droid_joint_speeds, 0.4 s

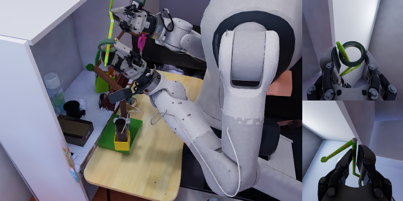R joints -83 -83 46 -125 11 12 -23, 430 40 556, 85 36 39, 28 32 -90, 8. L joints 100 -61 -53 -123 14 -33 63, 360 215 539, 66 20 72, -75 13 65, 57. Camera 53 802 957, 22 -69 -69, -95 -30 0

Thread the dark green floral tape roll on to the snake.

[0.01, 0.24, -0.17, 0.11, -0.46, -0.05, -0.09, 1.00, 0.15, 0.19, -0.09, 0.11, 0.26, 0.16, -0.01, 0.87]
